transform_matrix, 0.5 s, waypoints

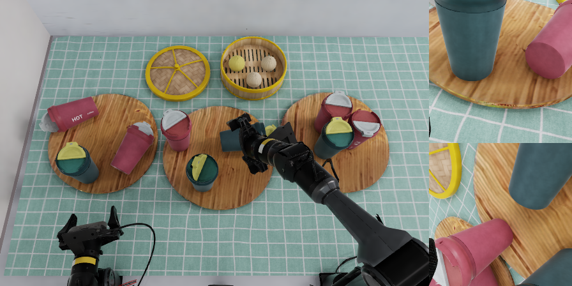R 351 -49 184, 52 40 -76, -64 -41 -65, 99. L 164 332 104, 90 15 -40, 20 -98 7, 100. Camera 6 1 969, 39 2 -92, 2 -100 -1
right matrix: 0.571 -0.635 0.520 0.351 -0.820 -0.413 0.397 -0.049 -0.037 -0.653 -0.757 0.184; gripper: 0.099
left matrix: 0.378 0.195 0.905 0.164 0.138 -0.978 0.154 0.332 0.915 0.066 -0.397 0.104; gripper: 0.100

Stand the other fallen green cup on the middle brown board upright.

right matrix: 0.184 -0.969 0.166 0.405 -0.974 -0.156 0.165 -0.093 -0.134 -0.192 -0.972 0.106; gripper: 0.100
left matrix: 0.378 0.195 0.905 0.164 0.139 -0.978 0.153 0.332 0.915 0.068 -0.397 0.105
